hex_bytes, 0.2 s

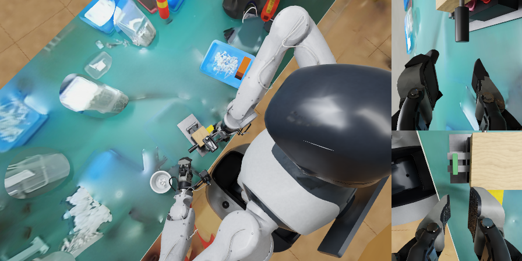R 103 1001 170, -32 91 -26, -63 0 78, 20. L -32 1039 62, 7 41 91, 33 85 -41, 35. Camera 1179, 1 98 20, 100 -1 0

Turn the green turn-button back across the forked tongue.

60888A671800800800D6876C79A6D18008007FDB4C
